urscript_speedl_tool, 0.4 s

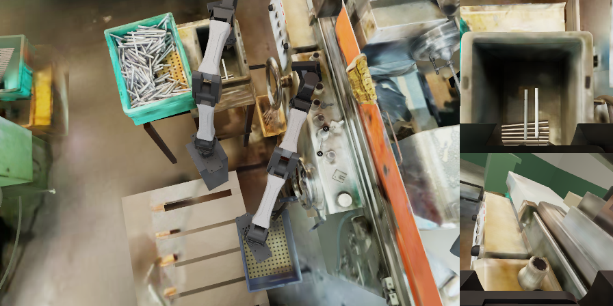R 360 1178 689, 27 16 95, 89 -41 -19, 44. L -22 1101 734, -7 93 35, 98 0 20, 25. Camera 1292, 0 97 25, 100 0 0

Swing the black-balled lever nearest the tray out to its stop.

speedl(in_tool([0.021, -0.057, -0.009, 0.11, -0.03, -0.02]), a=5) # right
rq_move(104) # right
speedl(in_tool([0.000, 0.000, 0.000, 0.00, 0.00, 0.00]), a=5) # left
rq_move(168) # left
